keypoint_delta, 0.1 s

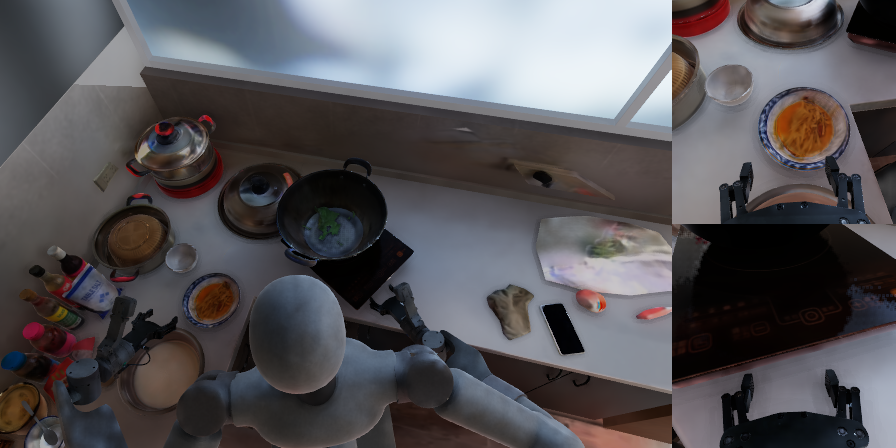R 118 1221 489, -48 40 78, 85 1 52, 70. L -506 1048 359, 23 60 77, 96 0 -29, 70. Camera 1235, -2 85 53, 100 3 0

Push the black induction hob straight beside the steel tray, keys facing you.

R502498500498494503498492503
